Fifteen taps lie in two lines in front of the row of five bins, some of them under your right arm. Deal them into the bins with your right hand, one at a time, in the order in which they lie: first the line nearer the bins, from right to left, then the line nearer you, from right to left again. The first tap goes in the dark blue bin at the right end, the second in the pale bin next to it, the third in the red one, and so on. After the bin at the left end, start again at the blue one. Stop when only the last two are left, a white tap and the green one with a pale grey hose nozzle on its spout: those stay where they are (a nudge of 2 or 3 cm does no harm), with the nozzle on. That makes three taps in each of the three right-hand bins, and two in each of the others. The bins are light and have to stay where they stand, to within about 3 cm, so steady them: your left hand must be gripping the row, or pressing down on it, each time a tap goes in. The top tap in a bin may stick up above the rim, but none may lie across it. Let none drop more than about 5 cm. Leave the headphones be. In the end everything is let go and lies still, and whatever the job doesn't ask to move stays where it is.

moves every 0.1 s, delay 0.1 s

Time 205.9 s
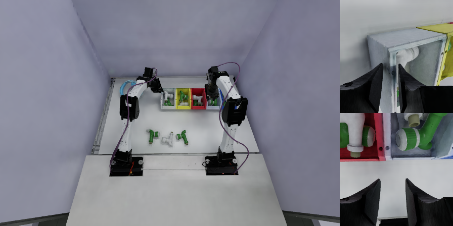C559 R575712402506597523600494502036 L486725437550574545584445497022

R470503477509496502507
R470503477509496503507
R471504476510495503508
R472504475510495502500
R472504476510495502500
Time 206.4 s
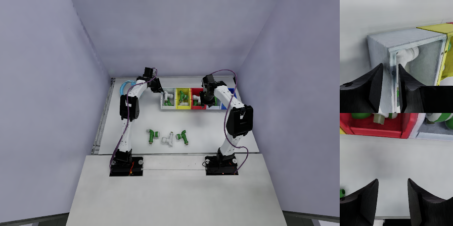C559 R564712387501595531600497508043 L486725437550574545584445497022

R471505476509496502500
R472506476509496502500
R474508475509497501500
R475509475509497501500
R475508475509498500500
